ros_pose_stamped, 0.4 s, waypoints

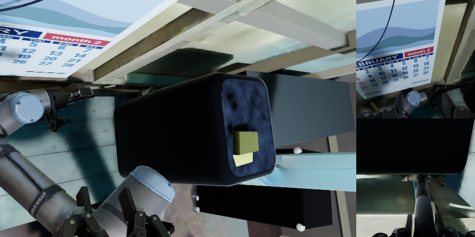R 639 -199 114, 22 -97 -10, -6 8 -99, 32. L 374 52 708, 73 -13 -67, -18 -98 -1, 54. Camera 429 209 1044, 10 -64 -76, -7 -76 64
right_pose: {position: {x: 0.6386, y: -0.1986, z: 0.1143}, orientation: {x: -0.099, y: 0.733, z: -0.670, w: 0.061}}
right_gripper: {position: 0.0319}
left_pose: {position: {x: 0.3745, y: 0.0521, z: 0.7076}, orientation: {x: 0.910, y: -0.083, z: 0.406, w: 0.034}}
left_gripper: {position: 0.0544}

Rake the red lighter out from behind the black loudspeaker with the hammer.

right_pose: {position: {x: 0.6401, y: -0.2323, z: 0.1127}, orientation: {x: -0.097, y: 0.729, z: -0.674, w: 0.063}}
right_gripper: {position: 0.0004}
left_pose: {position: {x: 0.3745, y: 0.0522, z: 0.7075}, orientation: {x: 0.910, y: -0.083, z: 0.406, w: 0.034}}
left_gripper: {position: 0.0541}
